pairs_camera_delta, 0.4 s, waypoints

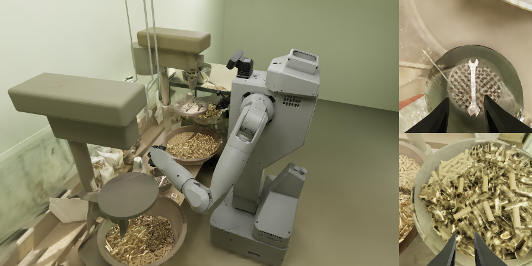R 137 -198 1956, -73 45 51, 23 -55 81, 20. L -257 210 1609, 0 47 88, 96 23 -12, 38. Camera 1240, 0 -83 -56

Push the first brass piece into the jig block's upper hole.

R: position x=-29 y=+10 z=-2 rotation rx=-6.2 ry=+21.0 rz=+0.2 grip=+1 | L: position x=+0 y=+0 z=+0 grip=+1
